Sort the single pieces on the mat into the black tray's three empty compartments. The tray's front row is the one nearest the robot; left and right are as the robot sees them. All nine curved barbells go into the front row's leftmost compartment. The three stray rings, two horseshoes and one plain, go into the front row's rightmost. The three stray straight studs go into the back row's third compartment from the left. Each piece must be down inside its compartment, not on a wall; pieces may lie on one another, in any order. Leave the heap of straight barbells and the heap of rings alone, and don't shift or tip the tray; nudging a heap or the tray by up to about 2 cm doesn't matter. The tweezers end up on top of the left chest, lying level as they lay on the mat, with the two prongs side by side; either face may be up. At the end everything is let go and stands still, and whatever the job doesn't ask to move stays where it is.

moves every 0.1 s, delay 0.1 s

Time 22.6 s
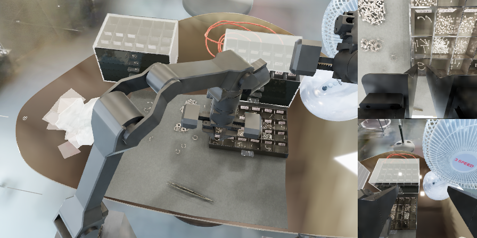C556 R576608361513564576599500483085 L524670350497600497598503482012

hold
hold
hold
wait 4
L501499500500499500514
L500500500500499500507
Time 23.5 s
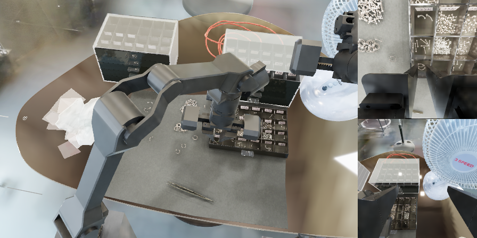C556 R576608361513564576599500483085 L524671350497600497598503483014

L500498501
L500497500
L501489500
L500482500
L496485501500496500500
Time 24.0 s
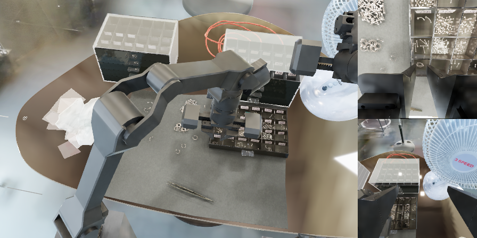C556 R576608361513564576599500483085 L525668351497600498599502483017

L491492501500492500500
L476498502500480500508
L462499502500470500508
L446500503500457500500
L438500503500450500500
